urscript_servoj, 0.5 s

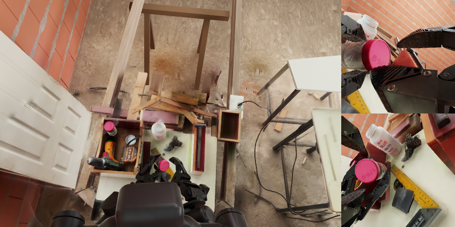R joints 38 -10 21 -133 -128 -22 -38, 293 -40 142, 59 47 -65, -80 44 -40, 76. L joints 18 20 -35 -95 -48 -3 11, 345 -26 94, 80 -55 -24, -52 -41 -75, 49. Camera 60 -44 1348, 39 -2 -92, -2 -100 2
servoj([0.6557, -0.1705, 0.3597, -2.3189, -2.2318, -0.3793, -0.6673]) # right
rq_move(49) # right
servoj([0.3156, 0.3433, -0.6193, -1.6639, -0.8378, -0.0505, 0.1879]) # left
rq_move(123) # left

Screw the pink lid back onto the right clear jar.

servoj([0.7683, -0.3102, 0.3386, -2.5197, -2.2912, -0.4688, -0.6585]) # right
rq_move(50) # right
servoj([0.5052, 0.4503, -0.5631, -1.8073, -0.6779, -0.1065, 0.1630]) # left
rq_move(175) # left
